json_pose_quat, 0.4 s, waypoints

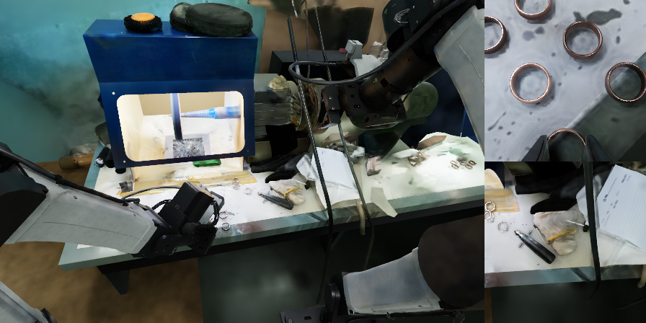R 277 -288 323, 48 2 -88, 1 -100 -1, 98. L 249 -2 14, 47 -36 -80, -61 -79 -1, 22. Camera -84 -3 569, 72 -17 -68, -16 -98 8
{"right": {"position": [0.277, -0.288, 0.323], "rotation": [0.007, -0.969, -0.005, -0.247], "gripper": 0.098}, "left": {"position": [0.249, -0.002, 0.014], "rotation": [0.097, 0.898, -0.309, 0.298], "gripper": 0.022}}

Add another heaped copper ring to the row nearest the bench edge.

{"right": {"rotation": [0.007, -0.969, -0.005, -0.248]}, "left": {"position": [0.251, -0.011, 0.018], "rotation": [0.100, 0.897, -0.307, 0.301], "gripper": 0.011}}
